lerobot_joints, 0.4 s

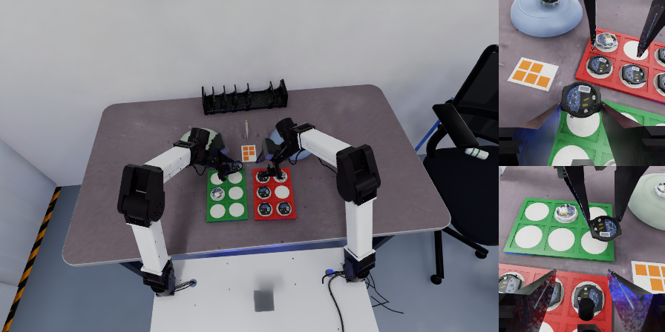R joints 22 118 90 -46 -42 -66, 366 -25 91, -8 70 -71, 100 9 -2, 60. L joints -18 109 74 -27 36 48, 390 73 84, 17 -68 -71, -96 -27 2, 45. Camera -169 34 919, 55 -2 -83, -6 -100 -1
{"right_j1.pos": 22.1, "right_j2.pos": 117.8, "right_j3.pos": 89.9, "right_j4.pos": -45.7, "right_j5.pos": -41.8, "right_j6.pos": -66.2, "right_grip.pos": 68, "left_j1.pos": -17.7, "left_j2.pos": 108.7, "left_j3.pos": 74.1, "left_j4.pos": -26.7, "left_j5.pos": 36.3, "left_j6.pos": 47.8, "left_grip.pos": 52}

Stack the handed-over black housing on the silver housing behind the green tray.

{"right_j1.pos": 19.7, "right_j2.pos": 108.8, "right_j3.pos": 76.2, "right_j4.pos": -42.7, "right_j5.pos": -42.3, "right_j6.pos": -69.8, "right_grip.pos": 70, "left_j1.pos": -10.2, "left_j2.pos": 107.3, "left_j3.pos": 72.5, "left_j4.pos": -26.3, "left_j5.pos": 36.3, "left_j6.pos": 47.5, "left_grip.pos": 38}
